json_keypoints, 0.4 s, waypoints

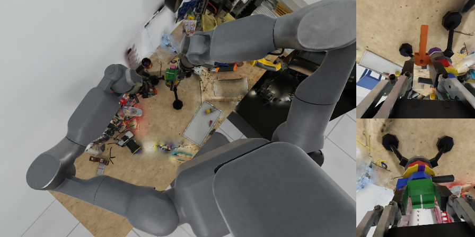R 472 -25 222, 16 22 -96, -86 51 -3, 46. L 438 108 198, -3 -30 -95, 96 -29 6, 26. Camera 172 95 1094, 11 -5 -99, -39 -92 0
{"right": {"points": [452.6, -51.4, 338.0, 499.8, -42.3, 223.3, 443.2, -8.7, 221.6]}, "left": {"points": [441.4, 143.9, 312.3, 460.1, 101.4, 199.3, 416.5, 114.5, 196.3]}}

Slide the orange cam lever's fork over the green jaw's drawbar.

{"right": {"points": [452.9, -51.5, 338.1, 480.3, -30.8, 222.6, 463.2, -20.6, 222.1]}, "left": {"points": [495.4, 96.9, 330.0, 503.4, 77.4, 211.5, 485.4, 86.1, 210.5]}}
